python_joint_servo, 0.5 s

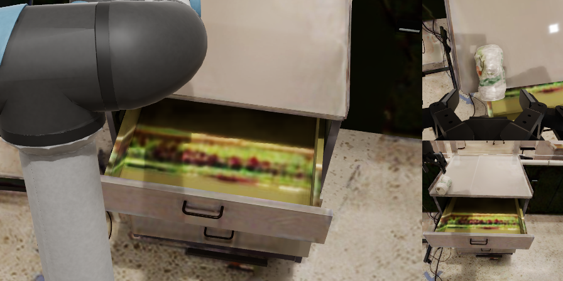R joints -168 -62 94 -133 -95 22, 639 248 892, 20 -4 -98, -19 -98 0, 85. Camera -247 -56 1764, 59 7 -80, 12 -99 0
arm.servo_j([-2.939, -1.085, 1.645, -2.320, -1.652, 0.382])
arm.gripper.move(0.085)

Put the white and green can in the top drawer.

arm.servo_j([-2.964, -0.973, 1.660, -2.462, -1.625, 0.245])
